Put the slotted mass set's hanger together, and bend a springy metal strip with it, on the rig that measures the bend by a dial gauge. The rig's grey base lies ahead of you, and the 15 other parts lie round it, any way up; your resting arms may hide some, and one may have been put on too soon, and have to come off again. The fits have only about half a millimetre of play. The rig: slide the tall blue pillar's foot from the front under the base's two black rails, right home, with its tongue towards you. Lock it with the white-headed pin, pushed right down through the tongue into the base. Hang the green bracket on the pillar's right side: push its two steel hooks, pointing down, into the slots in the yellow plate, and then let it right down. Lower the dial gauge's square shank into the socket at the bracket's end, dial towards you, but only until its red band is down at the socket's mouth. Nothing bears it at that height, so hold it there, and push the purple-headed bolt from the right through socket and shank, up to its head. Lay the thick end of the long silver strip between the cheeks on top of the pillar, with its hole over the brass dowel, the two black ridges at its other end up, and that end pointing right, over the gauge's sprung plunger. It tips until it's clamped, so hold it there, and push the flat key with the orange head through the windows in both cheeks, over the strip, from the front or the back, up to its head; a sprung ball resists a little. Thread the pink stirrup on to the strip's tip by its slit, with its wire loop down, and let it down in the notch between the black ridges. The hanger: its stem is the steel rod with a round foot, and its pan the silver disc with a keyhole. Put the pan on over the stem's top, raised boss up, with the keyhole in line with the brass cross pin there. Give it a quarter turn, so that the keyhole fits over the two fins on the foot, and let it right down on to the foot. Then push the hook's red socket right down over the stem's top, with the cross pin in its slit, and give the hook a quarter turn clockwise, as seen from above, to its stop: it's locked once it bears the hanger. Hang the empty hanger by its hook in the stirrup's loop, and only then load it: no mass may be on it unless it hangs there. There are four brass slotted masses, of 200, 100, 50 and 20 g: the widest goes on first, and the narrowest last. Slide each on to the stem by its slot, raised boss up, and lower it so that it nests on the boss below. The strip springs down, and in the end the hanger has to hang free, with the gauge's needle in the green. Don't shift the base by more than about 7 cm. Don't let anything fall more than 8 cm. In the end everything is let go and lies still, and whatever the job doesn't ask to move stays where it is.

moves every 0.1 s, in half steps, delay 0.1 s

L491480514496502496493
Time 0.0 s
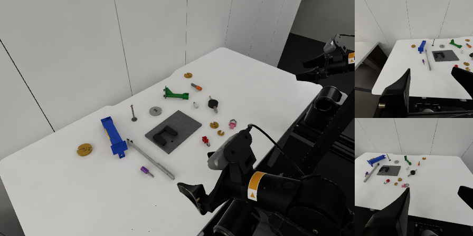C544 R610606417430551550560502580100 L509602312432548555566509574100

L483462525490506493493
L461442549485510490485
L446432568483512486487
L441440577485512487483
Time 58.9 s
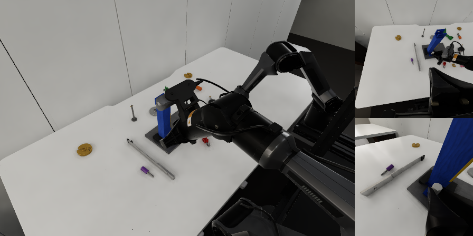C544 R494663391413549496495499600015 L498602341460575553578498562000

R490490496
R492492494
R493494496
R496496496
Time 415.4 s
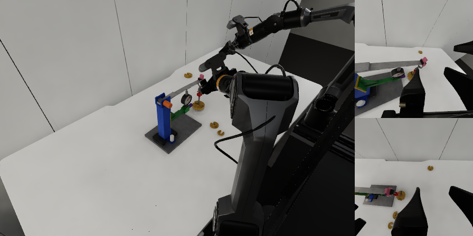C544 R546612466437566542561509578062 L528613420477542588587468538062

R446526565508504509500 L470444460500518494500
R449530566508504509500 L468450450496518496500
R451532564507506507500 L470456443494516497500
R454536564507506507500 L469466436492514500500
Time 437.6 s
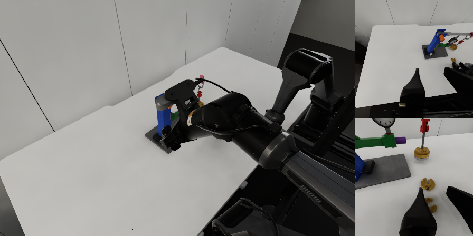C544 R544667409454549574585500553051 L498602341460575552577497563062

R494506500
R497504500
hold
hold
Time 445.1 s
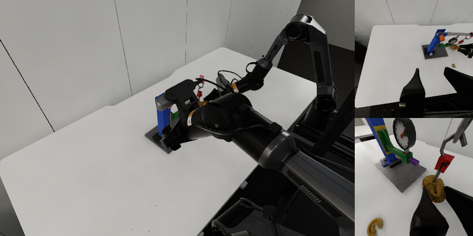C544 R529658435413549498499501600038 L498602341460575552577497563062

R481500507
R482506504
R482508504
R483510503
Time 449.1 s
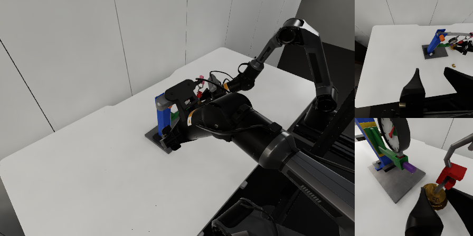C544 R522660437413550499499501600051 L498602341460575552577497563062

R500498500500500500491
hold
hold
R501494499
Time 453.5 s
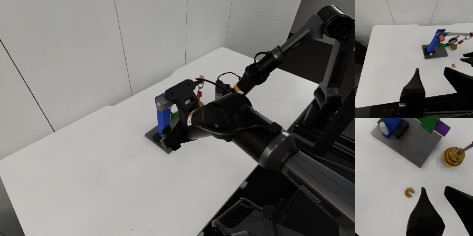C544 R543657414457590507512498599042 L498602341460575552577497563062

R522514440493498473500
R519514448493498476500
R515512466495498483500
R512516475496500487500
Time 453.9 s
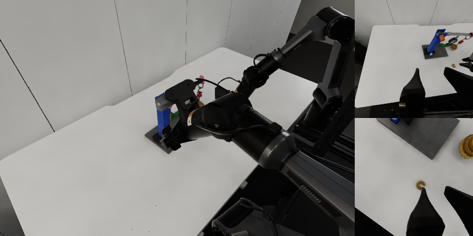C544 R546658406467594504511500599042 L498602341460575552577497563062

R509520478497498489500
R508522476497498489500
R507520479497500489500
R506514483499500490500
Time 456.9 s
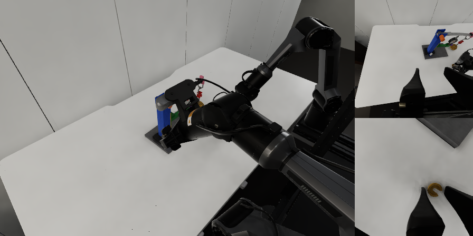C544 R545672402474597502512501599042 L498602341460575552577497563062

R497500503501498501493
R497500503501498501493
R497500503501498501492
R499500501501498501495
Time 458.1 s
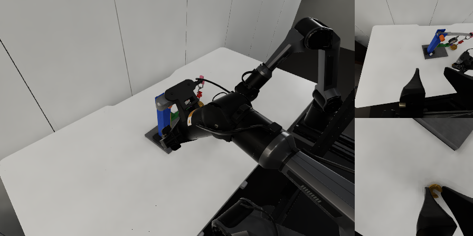C544 R545672402473596502511501599029 L498602341460575552577497563062

hold
hold
hold
R503478497 L485504522503506509492
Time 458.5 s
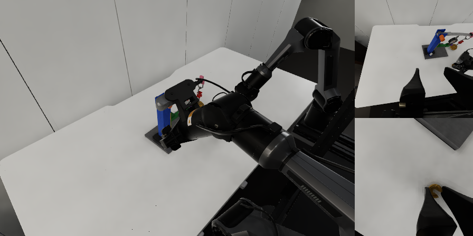C544 R545672402473596502511501599029 L498602341460575552577497563062

R503456497 L471508542504510518492
R506436497493502504490 L463514566505518528484
R504424496486506508490 L465522579505524534487
R503440494486506508490 L476518562505520526494
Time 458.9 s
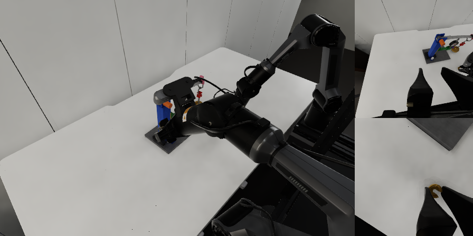C544 R545664401472596499512504599029 L492604349455568557582507557043

R510452493481508510490 L489518566508522523500
R514456492477508511490 L497520575508528523500
R516450490471510514490 L511524586508536526500
R513446490469512516490 L522526587511540526500
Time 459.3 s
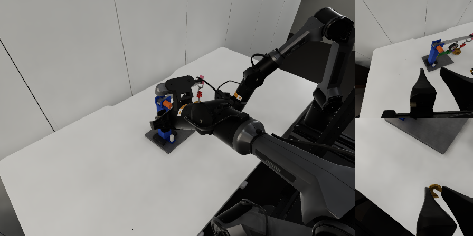C544 R547657400466594489517517597029 L491607360455560566588516545042

R513442488467512518490 L538528583511542523500
R514442486467512518490 L548528579512544519500
R510458487479506512490 L537518553508530511500
R510458487476506512490 L546520548508530509500
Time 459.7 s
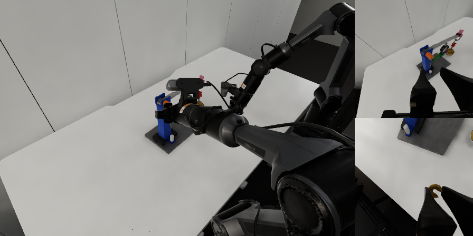C544 R549649399457587476522536591029 L496611372464552578593525526042

R512450486473508515490 L557524548508536509500
R510458490477506514490 L550522538507530504500
R509454486476508515490 L559524535507532502500
R509448486471508516490 L570526535508534500500
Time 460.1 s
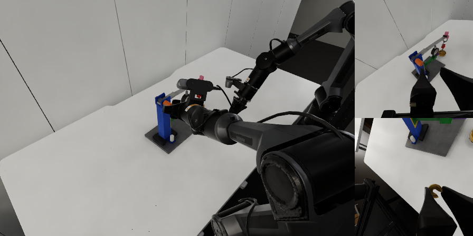C544 R550642398449580468523548584029 L503614379476547585595529512042

R507456487477506514490 L560524528507528499500
R507452487476506515490 L566524522509530497500
R510448487474508516490 L575526523509536497500
R510454487477506514490 L568524518506532497500
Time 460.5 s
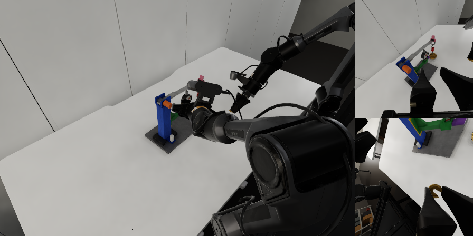C544 R551635397441571461524561575029 L513617383491543590596528496042

R510454487476506515490 L576524513506532494500
R512450486473508515490 L583524509507534490500
R510456487477506514490 L572522506506530492500
R506470489487502510490 L576522499507532490500
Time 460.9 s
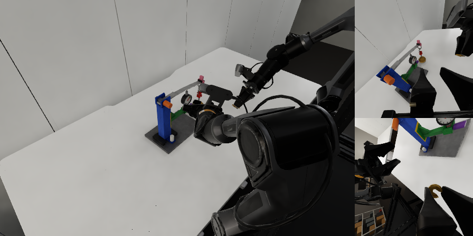C544 R552629396434561456523572565029 L525620385508539592594528480042

R503484492494500506490 L584522495506534489500
R503490492 L575520492504530490500
R503492494 L575518489503528489500
R503492494 L570516486503528486500
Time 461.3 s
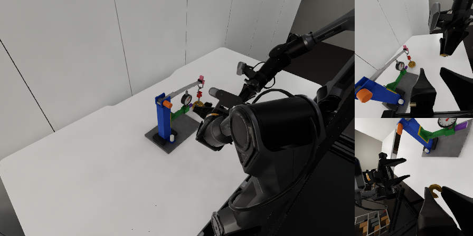C544 R552627396433559455523574564029 L536622385524535590591524466042

R503492494 L567516486503526486500
R503494494 L554512487502520490500
R501496496 L545512495500514492500
L535512502499512493500
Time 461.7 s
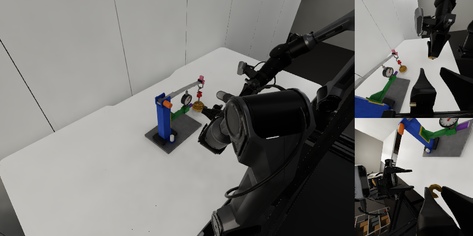C544 R552627395433559455522574563029 L544624383536532587587521456042

L531512506500510494500
L525508509501506496500
L521504507501506496500
L515504510
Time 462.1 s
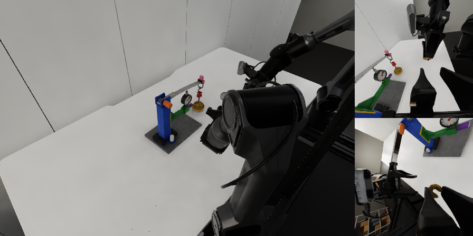C544 R552626395433558455522574563029 L548626384541532585585519452042

L512504513
L512504516
L511504514
L508502509
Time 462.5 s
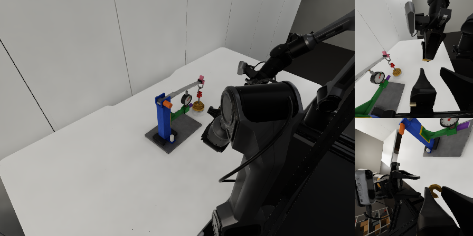C544 R552626395433558455522574563029 L549627386542532585585519451042

L506502503
L504500501
L504500501
L504500501
L504500501
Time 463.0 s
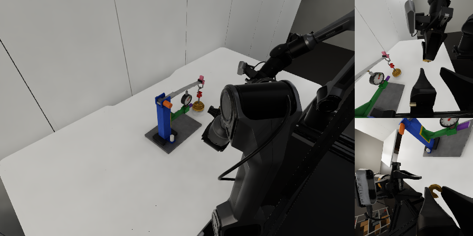C544 R552626395433558455522574563029 L550627386542532585585519451042

hold
hold
hold
hold
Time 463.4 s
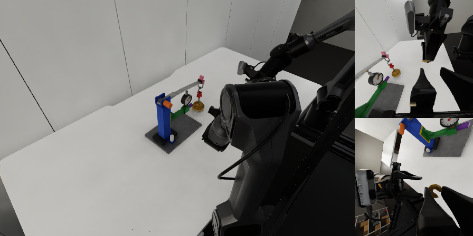C544 R552626395433558455522574563029 L550627387542531585585518451042

L507502513501498499500
L509504524
L511506528503498497500
L509504527
L508504520
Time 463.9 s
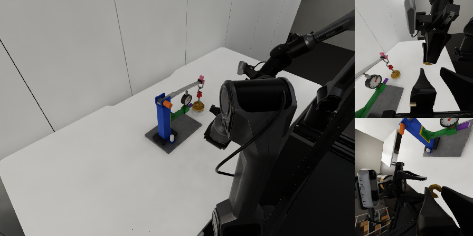C544 R552626395433558455522574563029 L552628391542530586586517452042

L507504519
L507504516
L504504513
L504504510
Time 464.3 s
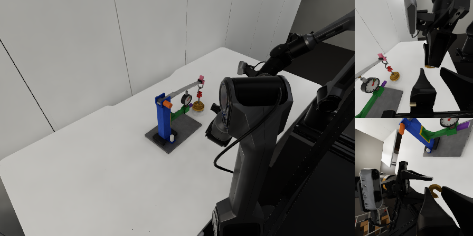C544 R552626395433558455522574563029 L553628393542530586586517452042

L503504509
L501502504
hold
L500500500499500499493
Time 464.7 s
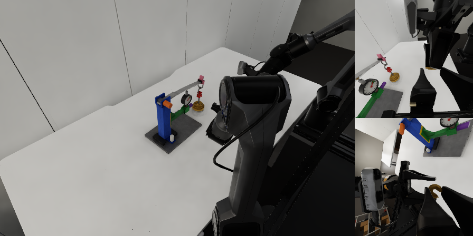C544 R552626395433558455522574563029 L553629394542530586586517452042

L499500501499500499493
L500500503499500499492
L500502500500500500495
L500504500499500501494
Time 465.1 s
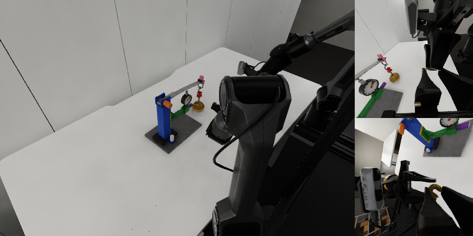C544 R552626395433558455522574563029 L553629395542529586586517452032

L500502500499500501495
L499502499499500501493
L499502499499500501494
L499502499499500501472
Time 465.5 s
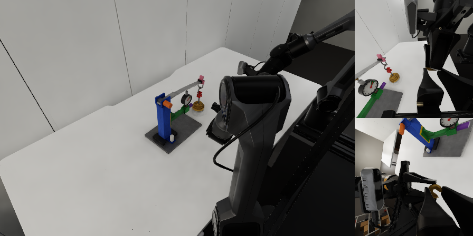C544 R552626395433558455522574563029 L554629395542529586586517452029

L499502499499500501472
L500502500500500500473
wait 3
R500500500500500500504
hold
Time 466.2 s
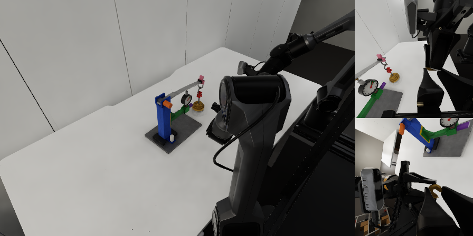C544 R552626395433558455522574563029 L554629395542529586586517452029

R500500500500500500508
hold
R500500500500500500514
hold
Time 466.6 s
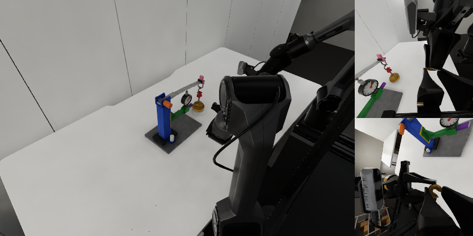C544 R552626395433558455522574563034 L554629395542529586586517452029

R501500501500500500496
R501500501500500500489
hold
hold
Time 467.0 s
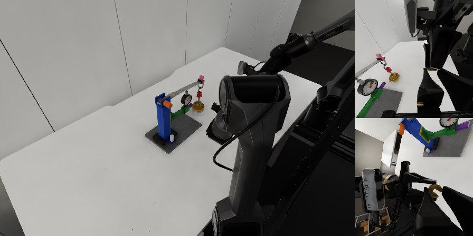C544 R552627395433558455522574563032 L554629395542530586586517452029

R500498500500500500506
R500498500500500500506
R508492506
R517486512
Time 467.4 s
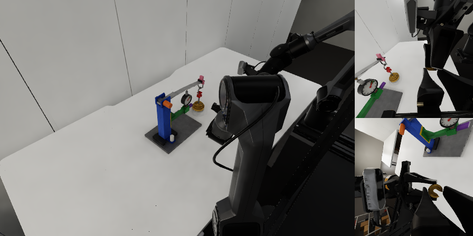C544 R553626395432558454521575563037 L554629395542530586586517452029

R521482516
R524482516
R525482517
R525482517
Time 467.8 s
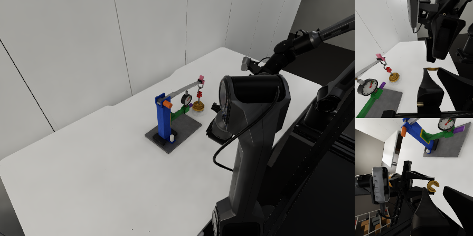C544 R557622397432558454521575563037 L554629395542530586586517452029

R515488513
R505494509
R500498506
R497498506
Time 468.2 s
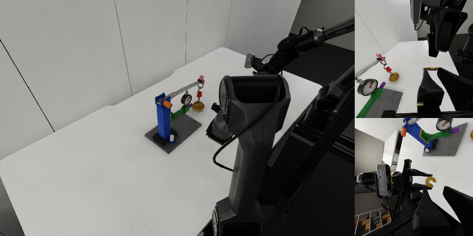C544 R559621398433558454521575563037 L554629395542530586586517452029

R497498506
R497498506
R497498506
R497496506
R499498504
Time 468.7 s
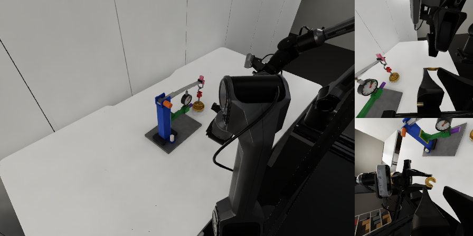C544 R559621399433558454522575563037 L554629395542530586586517452029

hold
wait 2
R512492519511506497500 L500476500
R525484537523512495500 L500452500
R536480552531518492500 L501462504496504513490
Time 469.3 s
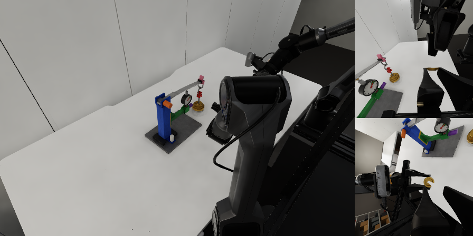C544 R560619401432561459523571566037 L554626394542529586586517453029

R540480562537522489500 L505484511492508527490
R541480563538522491500 L505518514489512538490
R543480564540522489500 L505538514489514544490
R544480566538524491500 L503546514491516545490
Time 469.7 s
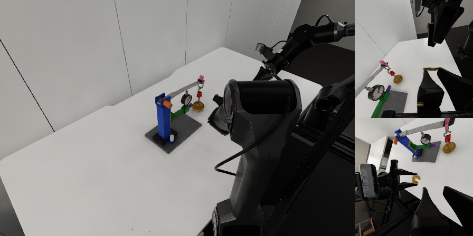C544 R568615410433571479534555576037 L554625396540538583580528448029

R543478567538524491500 L503552514489516546490
R543474567538524491500 L500554514489516546490
R540472567540524492500 L497552514489516546490
R541470569540524492500 L493550515492518547490
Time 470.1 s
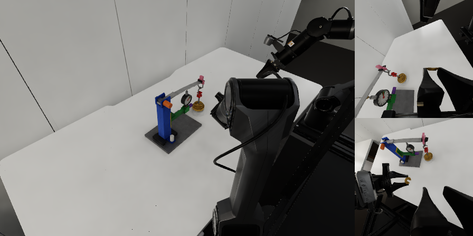C544 R576612420436577503546535582037 L553632399537551578566544440029

R541470566538524494500 L493548515492518547490
R540468564538522494500 L490546515491518548490
R537468562538520494500 L488544514491516548490
R522478543526514498500 L484542515493516548490
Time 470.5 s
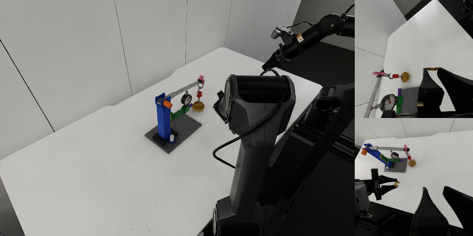C544 R583607430442577527558515580037 L551639401530562573548556432029

R508486523514508500500 L481540515493516548490
R497492508506502503500 L481536515493516548490
R493492504 L480532517492514547490
R493494504 L477530517492516547490
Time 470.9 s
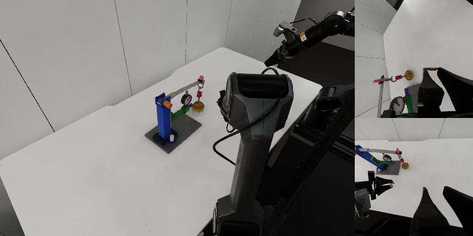C544 R585606432444576533560510579037 L548644404520570569526564428029

R493494504 L476528518492516547490
R494494503 L476526518493516548490
R497496503 L474522519493516551490
L471518519493516551490
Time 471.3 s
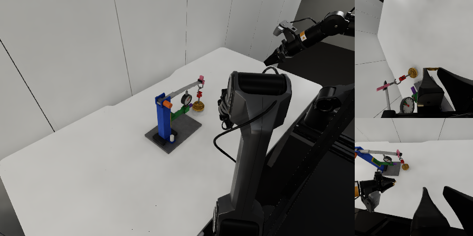C544 R584606433443575533560511579037 L545647407508575565504565424029

L470516521493516551490
L471514522493514548490
L471512525493514548490
L471512531495512549490
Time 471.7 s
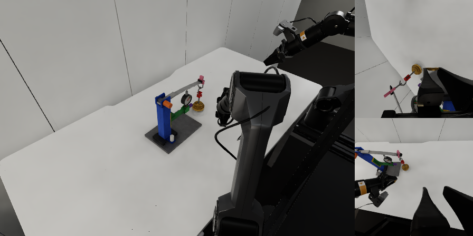C544 R584606433443575534560510579037 L540649411495577563481562424029

L472510535493512551490
L474512542493512551490
L474512545495512552490
L477512545493510551490
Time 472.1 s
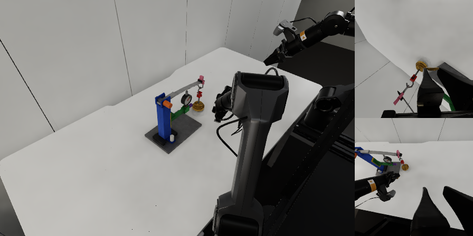C544 R584606433443575534560510579037 L537650417481576563461552425029

L477512545493510551490
L479508542492510552490
L481508541492508552490
L482506539492506552490
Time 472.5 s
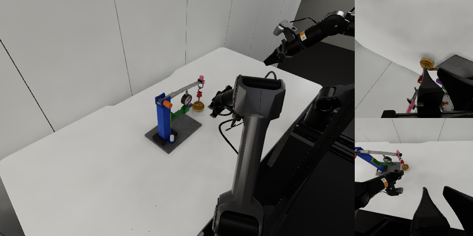C544 R584606433443575534560510579037 L534652425466571562444538426029

L484504538492506552490
L485502534492506552490
L485500531492506552490
L485500528491504554490
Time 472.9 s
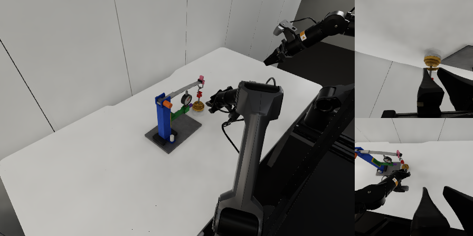C544 R584606433443575534560510579037 L533654432452563561434520428029

L485498525491502554490
L483500514494500539490
L480500505497498525490
L477500502500498514490
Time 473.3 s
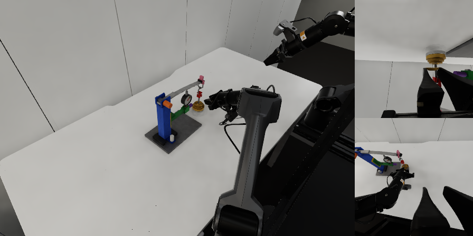C544 R584606433443575534560510579037 L532655435442556560430503429029

L477498502501498510490
L474500502501496510490
L474506502500496508490
L477504500501496507490
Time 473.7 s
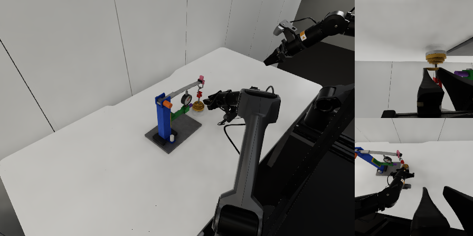C544 R584606433443575534560510579037 L530656435441554560429501429029

L483500500501496507490
L487496501503498506490
L489496500500498506490
L489498500500498506490
